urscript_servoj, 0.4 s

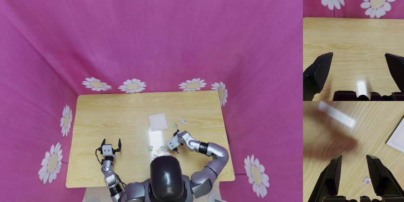R joints -60 -57 63 -24 -20 35 67, 261 -110 49, 18 12 -98, 85 48 22, 37. L joints 7 23 33 -26 -25 32 -27, 271 278 99, 94 -9 -31, -9 -100 2, 82. Camera 53 55 1151, 39 -3 -92, -9 -100 -1
servoj([-1.0504, -0.9941, 1.1001, -0.4163, -0.3430, 0.6079, 1.1733]) # right
rq_move(140) # right
servoj([0.1147, 0.4089, 0.5782, -0.4610, -0.4276, 0.5672, -0.4738]) # left
rq_move(0) # left

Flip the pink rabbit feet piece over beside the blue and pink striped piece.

servoj([-0.7969, -1.0215, 0.8891, -0.5261, -0.0690, 0.5870, 1.0325]) # right
rq_move(143) # right
